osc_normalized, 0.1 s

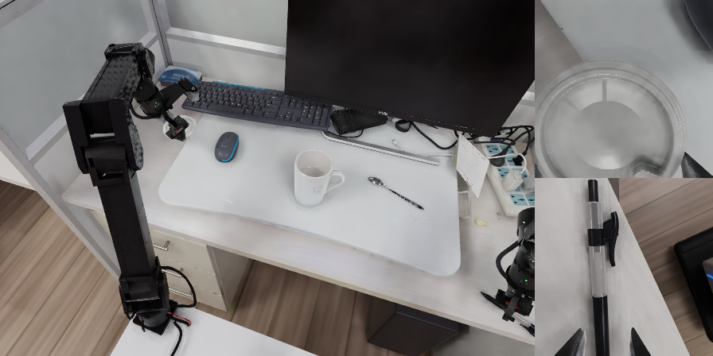R 255 -381 39, -13 -23 -97, -92 40 3, 28. L 403 465 122, 23 -13 -96, -47 -88 0, 87. Camera -125 8 754, 57 21 -79, 34 -94 0

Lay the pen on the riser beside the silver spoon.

[-0.009, -0.009, -0.043, 0.000, 0.000, 0.000, 0.34, -0.041, -0.132, 0.116, -0.007, -0.018, -0.010, -0.05]
